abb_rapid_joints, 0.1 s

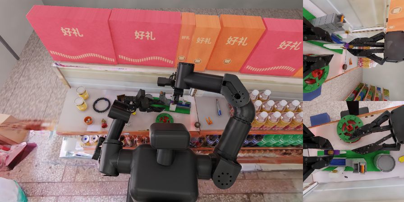R joints -136 -18 120 -100 -78 63 46, 436 -74 125, 0 -1 -100, 100 -10 0, 15. L joints -14 20 -9 -128 3 48 -72, 416 5 89, 16 -92 -34, -98 -17 0, 32. Camera -167 46 1088, 53 3 -85, 8 -100 1
T_ROB_R: MoveAbsJ [-135.6,-18.1,120.4,-99.6,-78.5,62.5,45.8], vmax, fine, tool0;
T_ROB_R: g_MoveTo 15.0;
T_ROB_L: MoveAbsJ [-13.7,20.2,-9.2,-127.6,3.5,48.5,-71.8], vmax, fine, tool0;
T_ROB_L: g_MoveTo 31.9;

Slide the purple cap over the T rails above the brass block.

T_ROB_R: g_MoveTo 27.9;
T_ROB_L: g_MoveTo 31.3;
